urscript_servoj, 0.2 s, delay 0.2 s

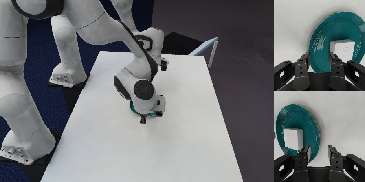R joints 40 19 -22 -138 70 142 -89, 450 -49 67, -1 49 -87, 1 -87 -49, 34. L joints 26 21 -32 -140 -24 153 -29, 459 142 55, -8 -36 -93, 3 -93 36, 35. Camera 482 -734 792, -7 76 -65, 100 10 0
servoj([0.6895, 0.3277, -0.3852, -2.4044, 1.2267, 2.4846, -1.5486]) # right
rq_move(154) # right
servoj([0.4534, 0.3584, -0.5622, -2.4425, -0.4160, 2.6652, -0.5003]) # left
rq_move(150) # left

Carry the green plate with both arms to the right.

servoj([0.6931, 0.3869, -0.3489, -2.3645, 1.3087, 2.5058, -1.5831]) # right
rq_move(153) # right
servoj([0.6872, 0.4119, -0.7009, -2.4768, -0.6543, 2.6989, -0.1500]) # left
rq_move(153) # left
